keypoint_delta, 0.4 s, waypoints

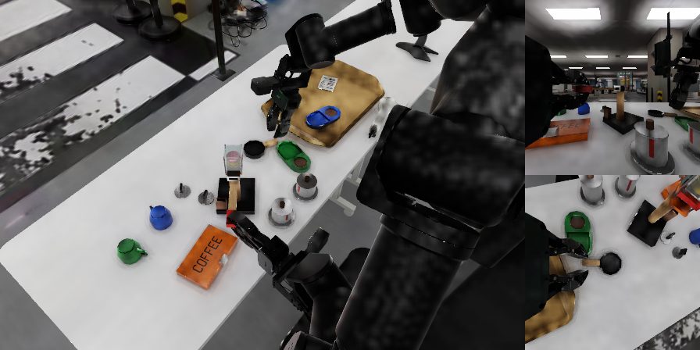R 43 865 862, -23 97 -13, -49 0 87, 28. L -68 784 474, -70 0 71, 0 100 0, 16. Camera 918, 0 79 62, 100 0 0

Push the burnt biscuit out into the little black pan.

R480531483496499505503499499 L500500500500484500500516500
